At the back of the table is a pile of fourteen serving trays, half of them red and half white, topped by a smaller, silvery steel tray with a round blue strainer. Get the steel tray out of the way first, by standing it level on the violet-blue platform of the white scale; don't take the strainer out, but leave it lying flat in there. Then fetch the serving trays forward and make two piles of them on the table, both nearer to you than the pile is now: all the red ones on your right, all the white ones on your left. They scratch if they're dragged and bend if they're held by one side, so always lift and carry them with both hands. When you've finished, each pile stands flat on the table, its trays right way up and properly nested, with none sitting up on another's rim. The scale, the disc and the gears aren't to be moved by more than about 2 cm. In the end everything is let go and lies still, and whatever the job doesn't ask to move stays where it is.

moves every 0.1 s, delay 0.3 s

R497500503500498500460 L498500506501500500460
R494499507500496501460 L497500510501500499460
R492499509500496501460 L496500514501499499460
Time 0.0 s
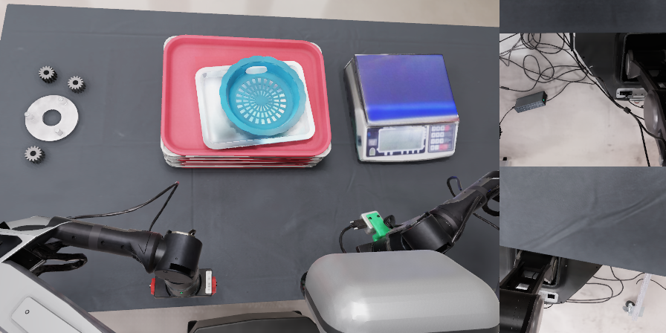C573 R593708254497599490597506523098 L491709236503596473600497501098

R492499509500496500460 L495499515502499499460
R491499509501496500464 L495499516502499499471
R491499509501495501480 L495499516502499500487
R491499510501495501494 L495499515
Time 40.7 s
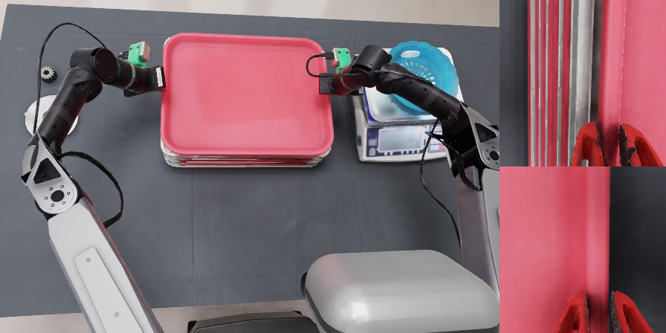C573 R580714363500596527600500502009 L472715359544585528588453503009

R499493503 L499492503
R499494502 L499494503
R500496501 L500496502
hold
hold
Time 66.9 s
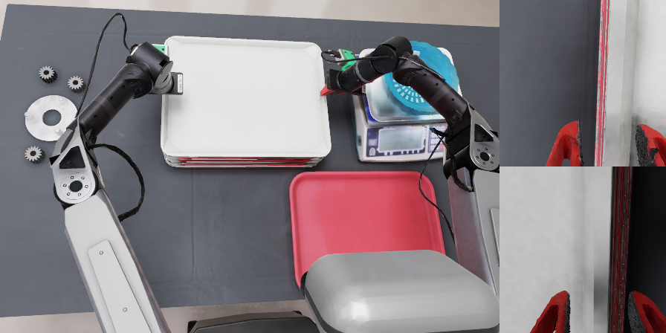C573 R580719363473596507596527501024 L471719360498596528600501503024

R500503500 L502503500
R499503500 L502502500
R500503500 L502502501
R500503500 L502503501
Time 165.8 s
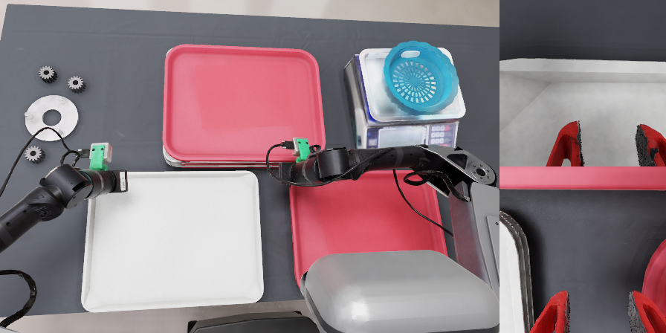C573 R553728307482597516598518504024 L445734304515594529598483504024

R508494515501501499500 L508497517501500497500
R507494515501500499500 L508497516501500497500
R507495515501500499500 L509496516501500497500
R507495514501501499500 L508496517501500497500
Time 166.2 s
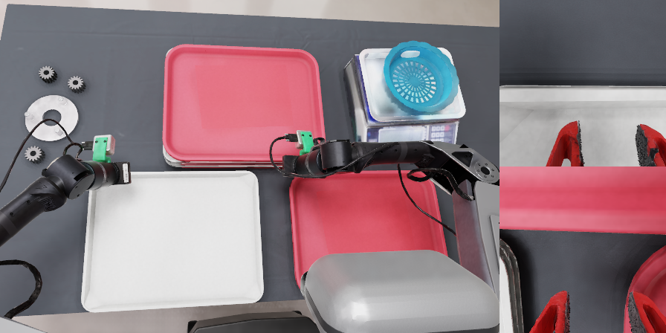C573 R555727312483597517599516504024 L447733309518594529598480504024

R506495511 L507497513
R506496511501500499500 L506497513501500498500
R507498513 L507496514501500497500
R507498515501500498500 L508496517502500497500
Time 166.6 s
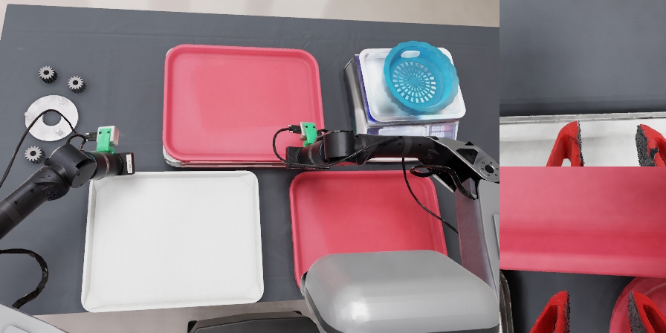C573 R557726317485597518599514503024 L450732314522593529597476504024

R508498515 L508496516
R507497514501500499500 L508496516501500498500
R507498514501501499500 L508496516501500497500
R507498514501501499500 L508496516501500497500
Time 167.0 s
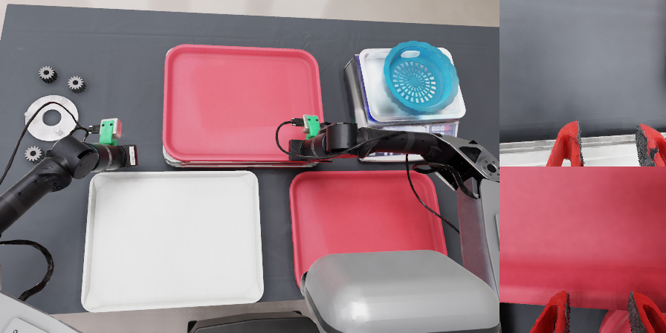C573 R560726322487597520599513504024 L452732319524592530596473504024

R507498514501500499500 L508497516501500497500
R504497510 L507497513
R504498510501500499500 L506497513501500498500
R505498512 L507496514500500497500
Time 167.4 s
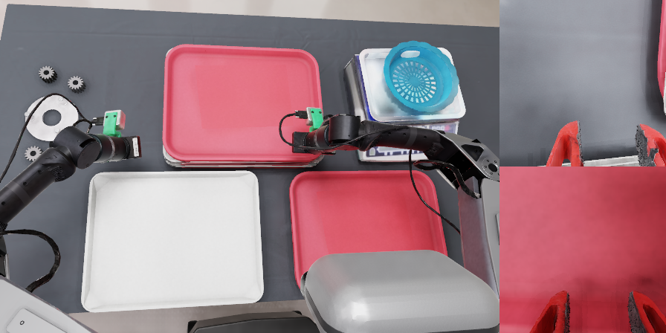C573 R563726327489597521599510503024 L454731324528591530595470503024

R506498514501500499500 L507496516
R506497515 L509496516501500498500
R506498514501501499500 L509496516501500497500
R506498514 L508496516
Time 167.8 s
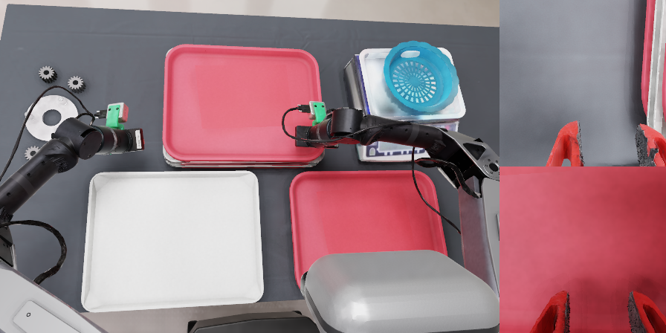C573 R565726332491597522600509503024 L456730328530590530594467504024

R505498514501500499500 L508496517501500498500
R505497514501499499500 L509496516501500497500
R502497510 L507497512
R502497510501500499500 L506497512
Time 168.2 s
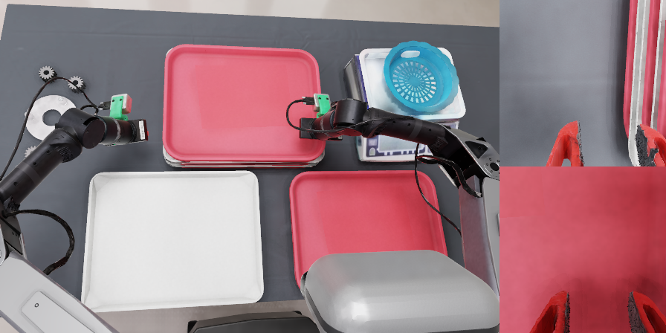C573 R569726338493597523600507502024 L459729335533589530593464503024

R503498512 L506496514501500498500
R504498514 L508496516
R505497514501500499500 L508496516501500498500
R504497514 L509496516
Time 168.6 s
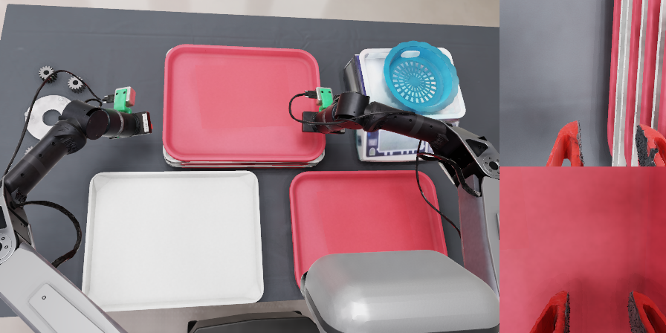C573 R571726343495597524600505502024 L462729339536588531592462503024

R503497514 L508496516501500498500
R503497514501500500500 L509496516501500497500
R504497514 L508496516
R502497510 L506497512
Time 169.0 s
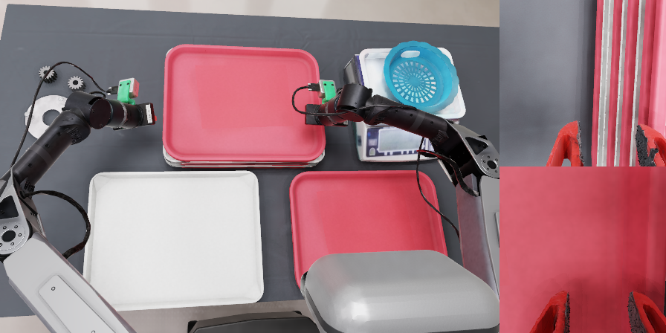C573 R573726348496597525600503502024 L464728344537587531591460503024

R502498510501500499500 L507497512500500499500
R502498512 L507497513500500498500
R503498513 L508497514
R503497512 L508497514
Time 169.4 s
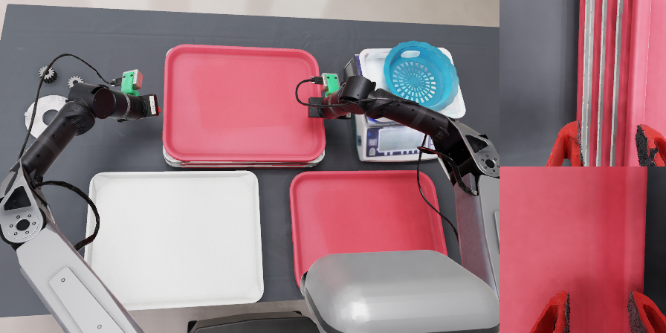C573 R576726353497597526600502502024 L466727349540586532590457503024

R502497511 L508498512501500499500
R501497510501500500500 L506498511
R500497509 L505498510500500498500
R500498508 L504497510
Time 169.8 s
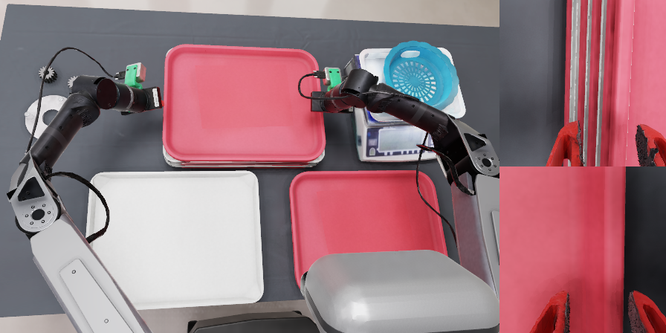C573 R578726357498596526600501502024 L469726354541585532590456503024

R500498508 L505497509
R500497507 L505498507
R499498505 L504500506
R498500504 L502502505
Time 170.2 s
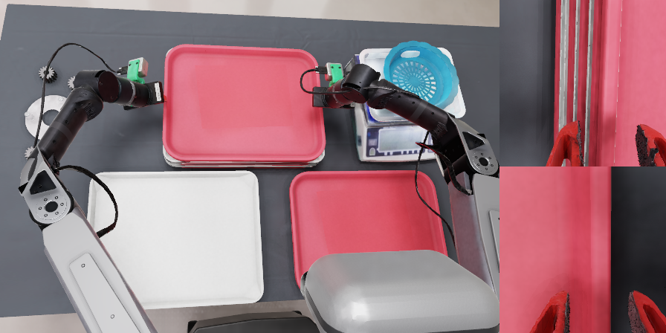C573 R579726360499596527600501502024 L470726357543585532589454503024

R498501504500499500500 L502502504
R498501503 L502503504
R497501502 L502502503
R497502501 L501503502
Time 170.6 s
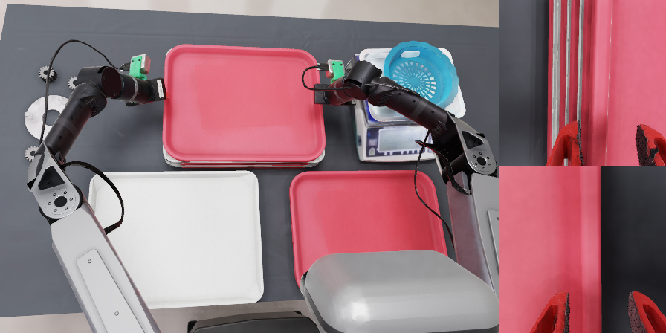C573 R581727363499596527600500502024 L471726359543585532589454503024

R497503500 L501504500
R497504499 L499505500
R497504499 L499505500
R497503499 L500504500
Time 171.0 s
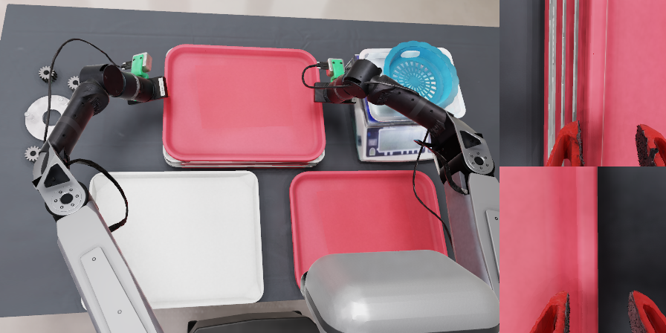C573 R581727364499596528600500502024 L472727360543584532589454502024

R497503499 L500504500
R497502500 L499503500
R497502500 L500504500
R498503500 L500503501
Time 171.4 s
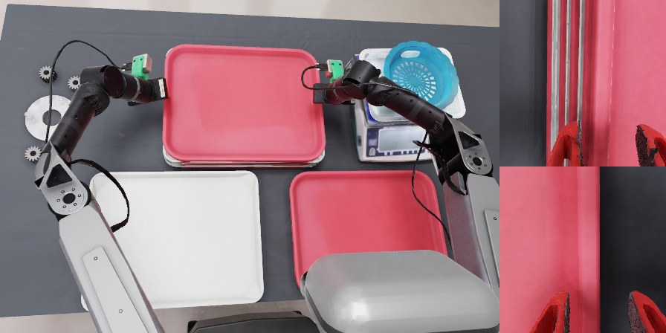C573 R580728363499596527600500502024 L471728360543585532589454502024

R497503500 L500504500
R498503500 L500504500
R498503500 L499504500
R498503500 L499504501
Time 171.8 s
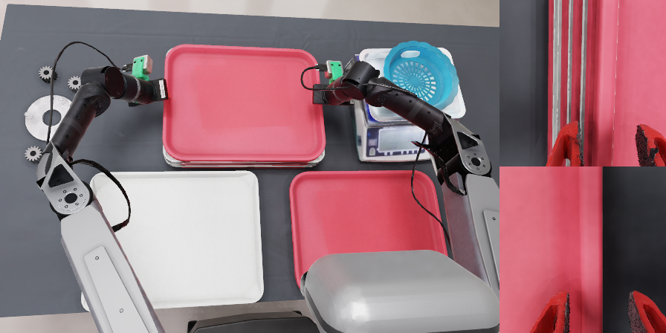C573 R580729363499596527600501502024 L472729360543585532589454502024

R498502500 L499502501
R497501500
R497500501
R497500501
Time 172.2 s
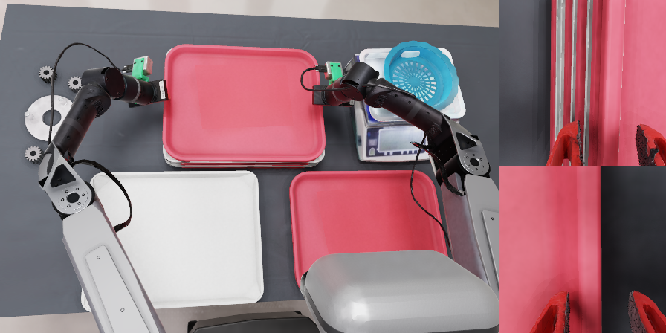C573 R580730363499596527600501502024 L471730360543585531589454502024

R498500500
hold
hold
hold
